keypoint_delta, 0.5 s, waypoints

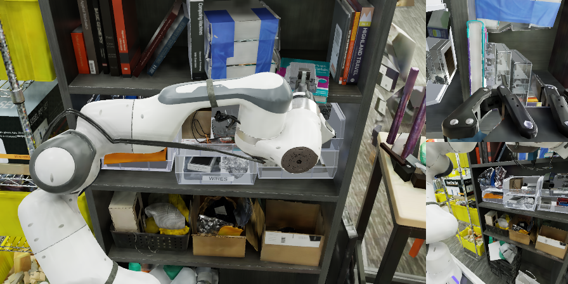R 236 440 943, 21 -5 98, -2 -100 -5, 40. Camera 1285, 0 56 83, 100 0 0

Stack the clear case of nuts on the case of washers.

R492499473499497499499506500
